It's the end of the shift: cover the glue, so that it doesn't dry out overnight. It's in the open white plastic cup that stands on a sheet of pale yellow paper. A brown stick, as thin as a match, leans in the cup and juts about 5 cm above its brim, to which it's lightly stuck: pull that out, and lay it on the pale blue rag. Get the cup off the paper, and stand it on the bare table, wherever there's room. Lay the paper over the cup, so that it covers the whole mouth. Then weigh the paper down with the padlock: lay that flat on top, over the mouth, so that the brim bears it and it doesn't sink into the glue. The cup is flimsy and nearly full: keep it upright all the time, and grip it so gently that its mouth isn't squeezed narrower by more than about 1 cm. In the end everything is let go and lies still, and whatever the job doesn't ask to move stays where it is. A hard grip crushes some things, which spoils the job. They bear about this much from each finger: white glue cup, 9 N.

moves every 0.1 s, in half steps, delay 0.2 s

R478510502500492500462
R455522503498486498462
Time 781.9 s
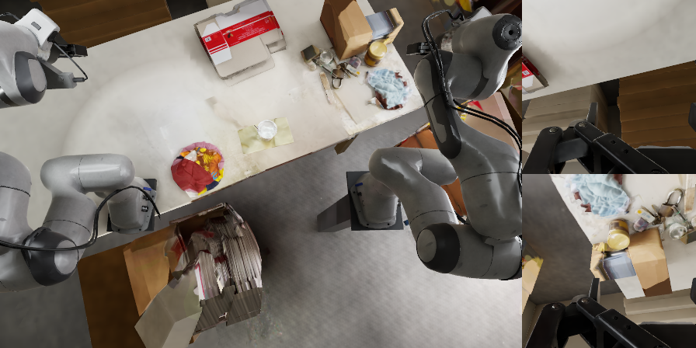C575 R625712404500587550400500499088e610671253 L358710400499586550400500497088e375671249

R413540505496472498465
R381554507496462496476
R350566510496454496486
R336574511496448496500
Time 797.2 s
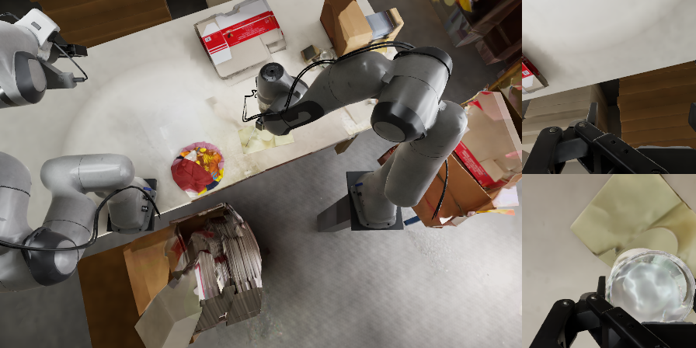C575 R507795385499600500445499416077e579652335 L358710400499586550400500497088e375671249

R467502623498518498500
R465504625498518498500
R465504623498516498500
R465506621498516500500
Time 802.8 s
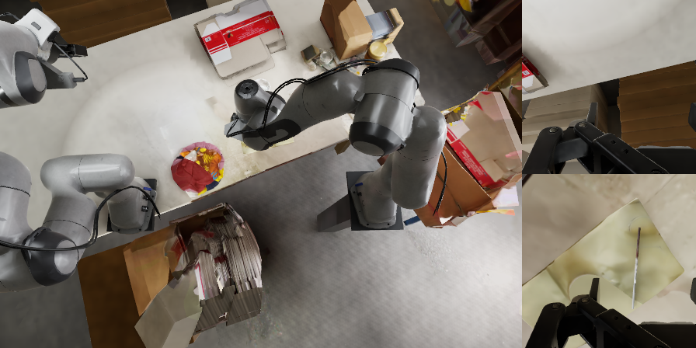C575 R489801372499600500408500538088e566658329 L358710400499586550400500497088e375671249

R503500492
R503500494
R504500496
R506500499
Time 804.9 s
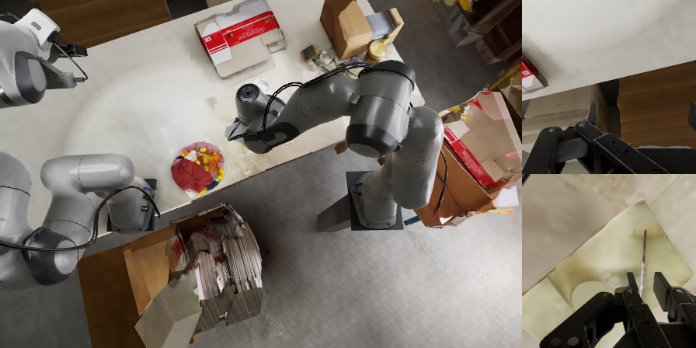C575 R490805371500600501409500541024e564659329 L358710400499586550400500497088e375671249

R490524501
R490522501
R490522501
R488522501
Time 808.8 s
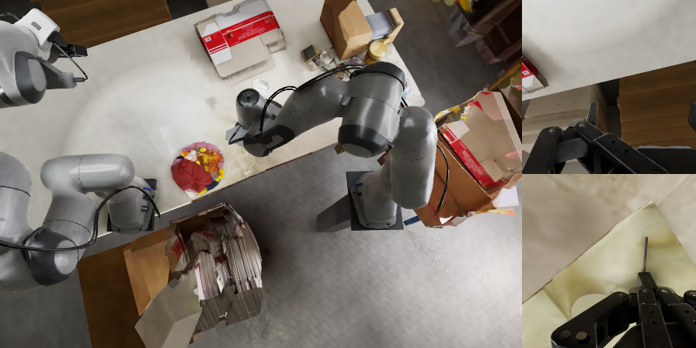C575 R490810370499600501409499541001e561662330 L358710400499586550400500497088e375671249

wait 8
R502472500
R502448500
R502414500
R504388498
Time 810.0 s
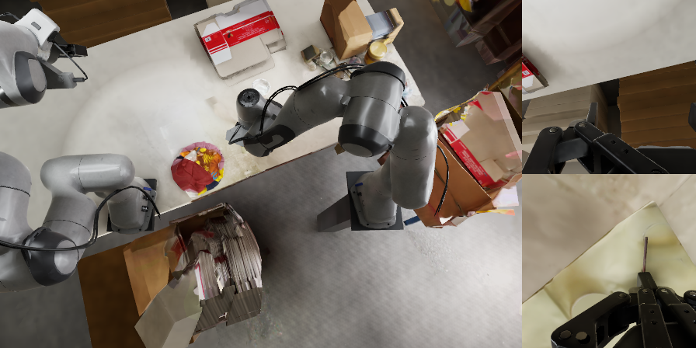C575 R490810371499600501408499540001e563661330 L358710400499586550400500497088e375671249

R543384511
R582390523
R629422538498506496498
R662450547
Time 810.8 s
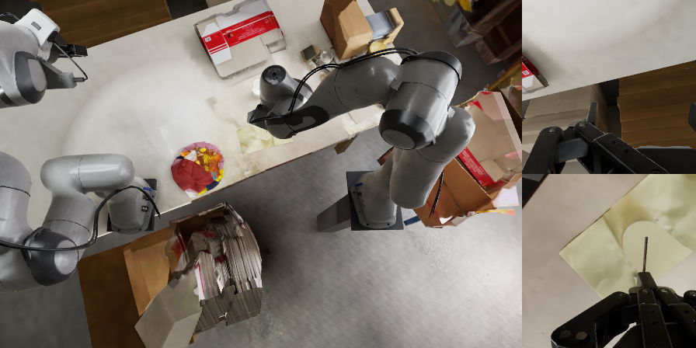C575 R514793381501600500409501541001e584649329 L358710400499586550400500497088e375671249

R665478556501500506498
R663478558501500506498
R661478557501500506498
R661478559501500506498
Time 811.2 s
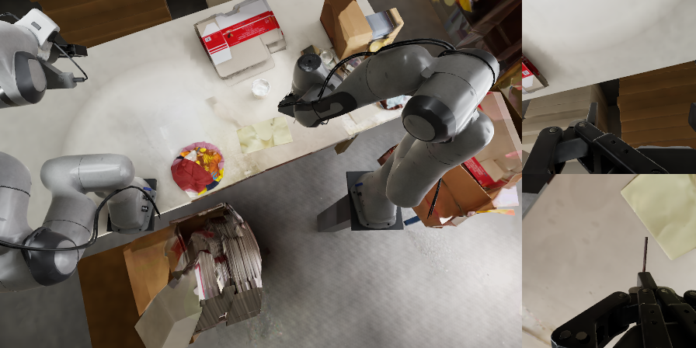C575 R545793391502600500409502541001e598645330 L358710400499586550400500497088e375671249

R658478563501500506498
R658480565
R658480567
R658482569
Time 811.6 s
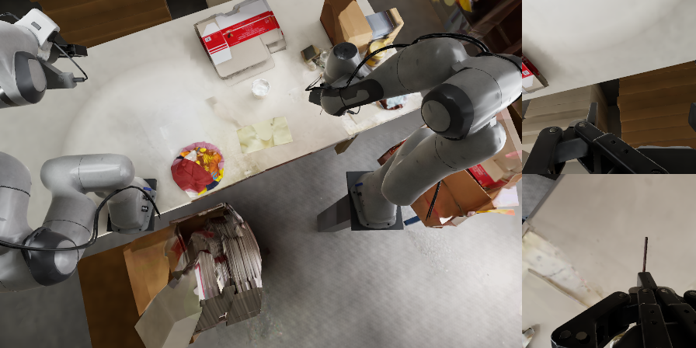C575 R571792400501600499409502541001e609644329 L358710400499586550400500497088e375671249

R659484571
R661484573
R662484580
R666484586
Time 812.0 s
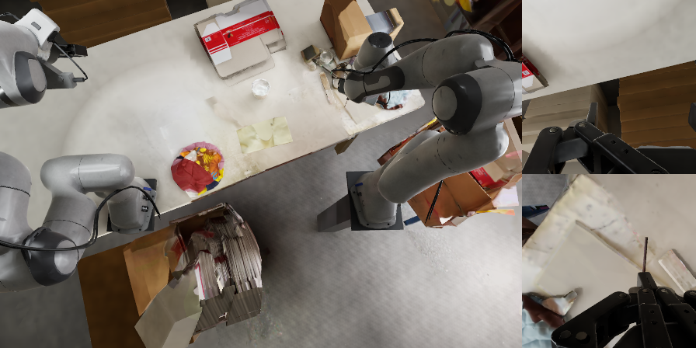C575 R593791407500600499409500541001e615644329 L358710400499586550400500497088e375671249

R667488590
R671492593
R663508590
R656522585499500494498
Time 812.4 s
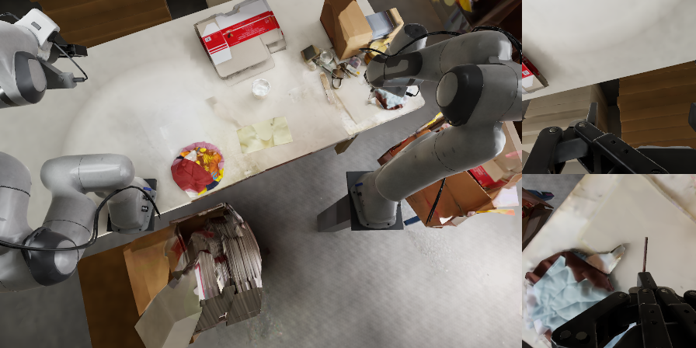C575 R617790416497600501409497541001e617644331 L358710400499586550400500497088e375671249

R613548568497500494498
R577570554495500493498
R538582542495498493498
R518584538497498494498
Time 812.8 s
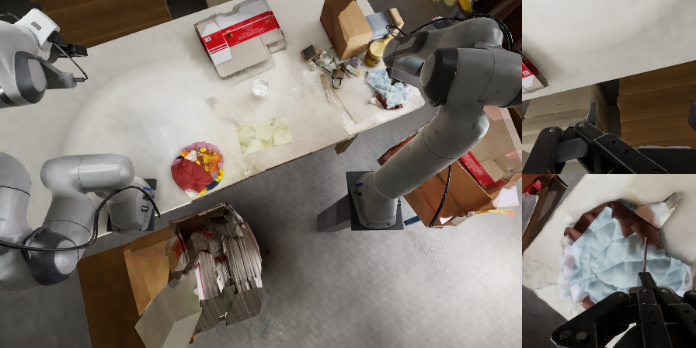C575 R638793423496600502409496541001e612647343 L358710400499586550400500497088e375671249

R510570537501500494498
R510554537
R510530537
R510512537
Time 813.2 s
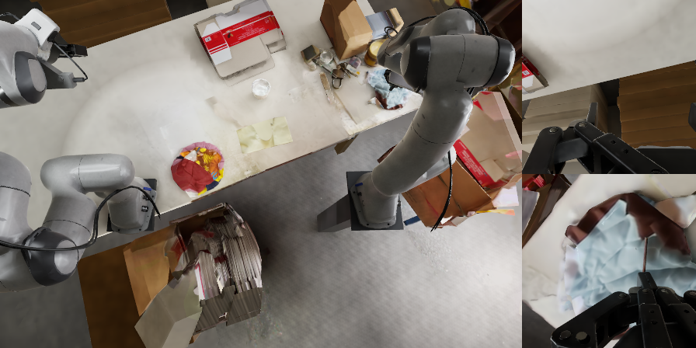C575 R640805424498600499409499541001e606653355 L358710400499586550400500497088e375671249

R508500537
R506494535
R504494535
R503494532
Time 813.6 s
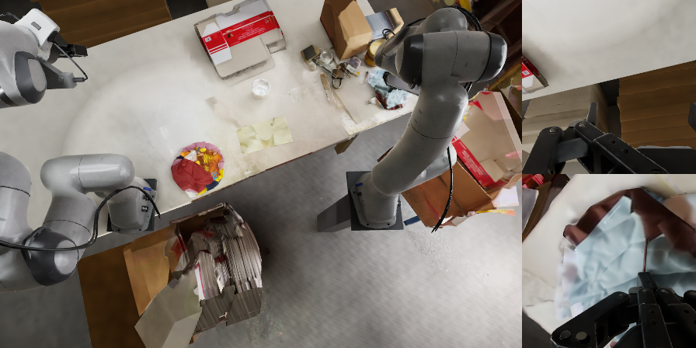C575 R641808424499600498409500541001e605656359 L358710400499586550400500497088e375671249

R503496528
R502500518
R501502508
hold
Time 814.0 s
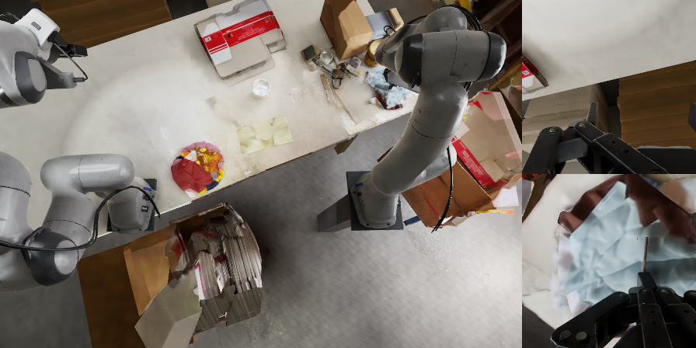C575 R641807428499600501409499541001e605656360 L358710400499586550400500497088e375671249

hold
hold
R498498498
R498498498
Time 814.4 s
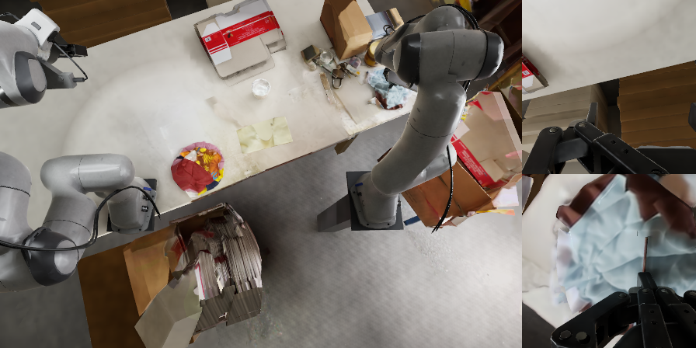C575 R641808429499600501409499541001e605657361 L358710400499586550400500497088e375671249

R498498498
R498498498
R498498498
R498498498
R498498498
R498498498
R498498498
R498498498
R498498498
R498498498
R498498498
R498498498500500500540
R498496498500500500540
R498496498500500500540
R498494498500500500540
R498470498500500500540
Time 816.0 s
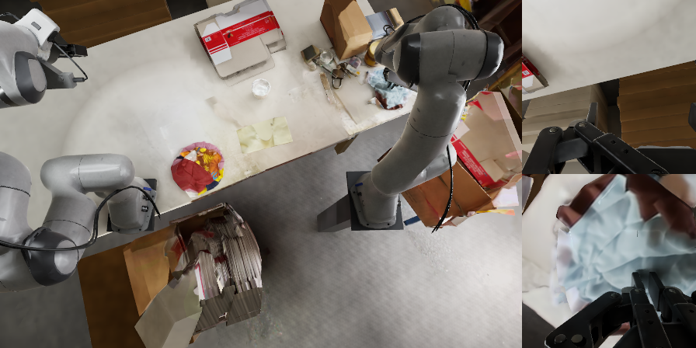C575 R641808429499600501409499541018e604657361 L358710400499586550400500497088e375671249

R498446496500500500540
R495418493498498500540
R489400491498498500535
R456404481500486502525
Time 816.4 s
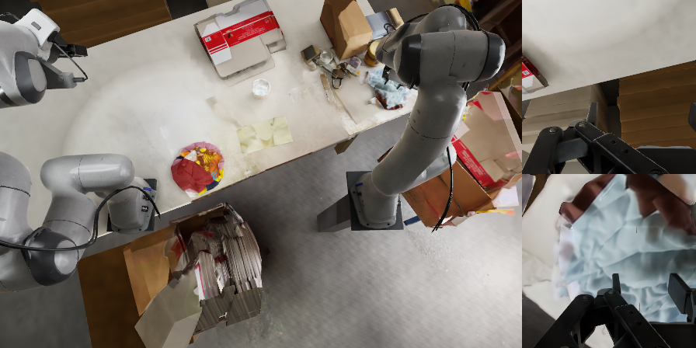C575 R642804429500600501408500540057e605655358 L358710400499586550400500497088e375671249

R423418470500472502515
R382448457500454502506
R355472448500442502500
R341488445502436502500
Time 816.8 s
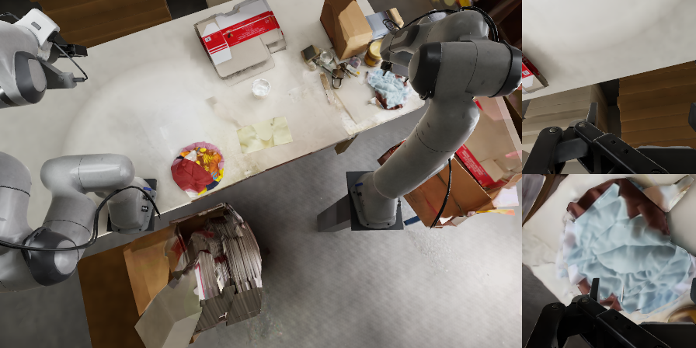C575 R636792428500600500405500530087e609649346 L358710400499586550400500497088e375671249

R337496446502432500500
R340496451504430500500
R344496457506426501500
R347498460506426501500
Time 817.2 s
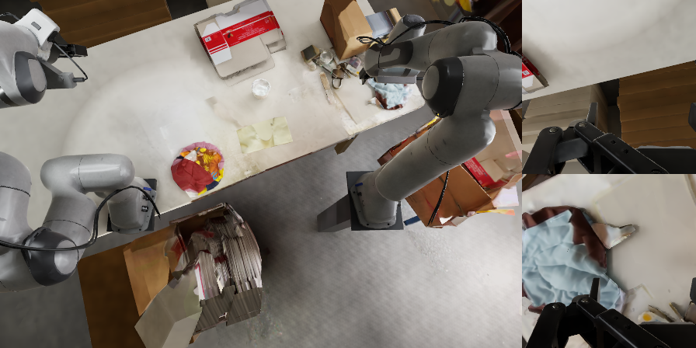C575 R612790420499600498400499497087e612645336 L358710400499586550400500497088e375671249

R349498462506424499500
R349500462506424499500
R347500464506424499500
R347502464506424499500
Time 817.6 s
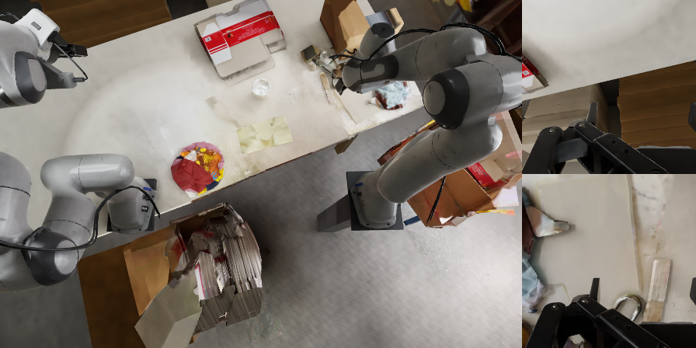C575 R587790412499600497408498460087e610644332 L358710400499586550400500497088e375671249

R347502466506426501500
R345504467506426501500
R344506473504426500500
R342512477504426498500
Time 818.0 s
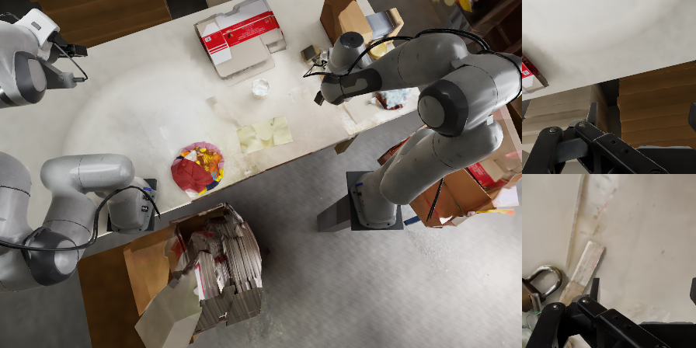C575 R561789403499600498434498425087e604644331 L358710400499586550400500497088e375671249

R337516479504426496500
R335520478502426496500
R334520476502426496500
R338522475500428496500
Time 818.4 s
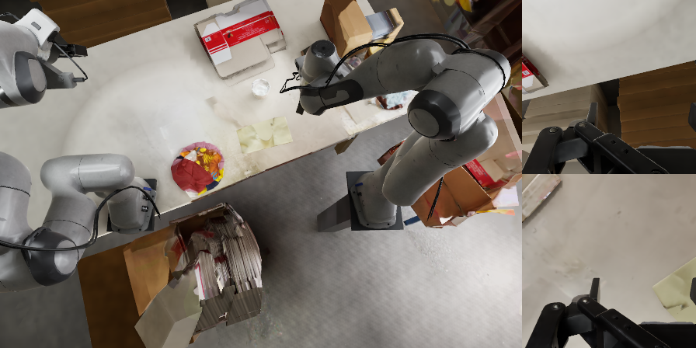C575 R537788396498600500468499405087e597646331 L358710400499586550400500497088e375671249

R342522475498430496500
R353532478498438496500
R363542481498442496500
R399572489498458496500
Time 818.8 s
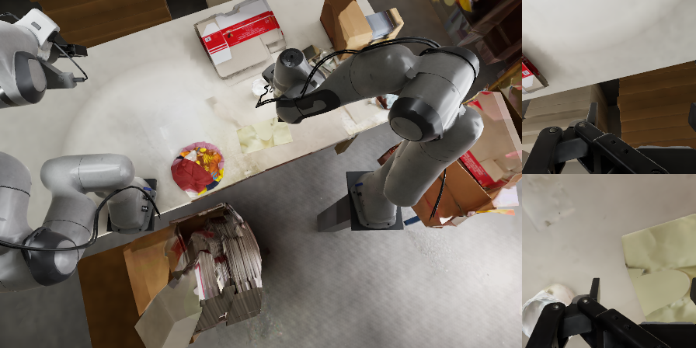C575 R515789390498600501504501400087e586649333 L358710400499586550400500497088e375671249

R428596496499472494500
R457608504498484496500
R471608511500492498500
R476590514
